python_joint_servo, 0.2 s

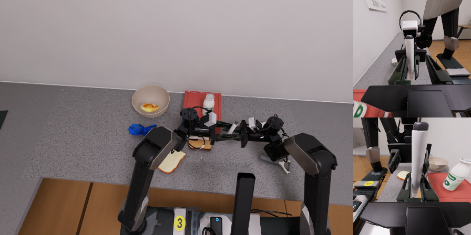R joints 24 122 -49 -76 65 -3, 338 -17 199, 0 100 0, 100 0 0, 19. L joints -31 118 -55 -63 -59 6, 325 -27 235, -2 -100 0, -100 2 0, 49. Camera -102 147 1002, 53 5 -85, 8 -100 -1
right.servo_j([0.418, 2.127, -0.852, -1.332, 1.143, -0.049])
right.gripper.move(0.019)
left.servo_j([-0.542, 2.053, -0.964, -1.093, -1.037, 0.106])
left.gripper.move(0.049)

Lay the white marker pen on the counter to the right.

right.servo_j([0.418, 2.124, -0.848, -1.331, 1.154, -0.049])
right.gripper.move(0.006)
left.servo_j([-0.535, 2.047, -0.963, -1.078, -1.013, 0.112])
